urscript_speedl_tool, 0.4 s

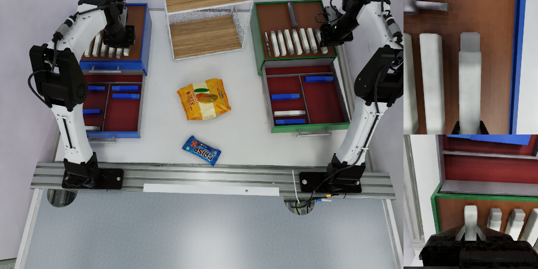R 454 773 653, -5 97 24, -99 -2 -11, 15. L -278 757 635, 0 96 28, 100 1 -3, 15. Camera 898, 0 94 35, 100 0 0

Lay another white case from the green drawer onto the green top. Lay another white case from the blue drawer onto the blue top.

speedl(in_tool([0.006, 0.006, 0.023, 0.00, 0.01, 0.00]), a=5) # right
rq_move(255) # right
speedl(in_tool([-0.007, -0.006, 0.023, 0.00, -0.01, 0.01]), a=5) # left
rq_move(255) # left
